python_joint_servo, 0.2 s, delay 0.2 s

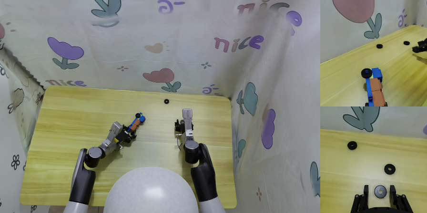R joints 0 7 -15 -101 19 47 -19, 497 -141 31, 76 7 -64, 9 -100 0, 42. L joints 6 16 8 -95 1 22 -34, 451 121 20, 67 -55 -50, -64 -77 0, 28. Camera 68 -18 1248, 39 0 -92, 2 -100 1
right.servo_j([0.000, 0.129, -0.268, -1.767, 0.329, 0.821, -0.334])
right.gripper.move(0.042)
left.servo_j([0.096, 0.286, 0.139, -1.658, 0.018, 0.376, -0.599])
left.gripper.move(0.028)

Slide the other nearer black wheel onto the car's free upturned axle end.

right.servo_j([-0.002, 0.136, -0.270, -1.719, 0.327, 0.766, -0.324])
right.gripper.move(0.037)
left.gripper.move(0.015)
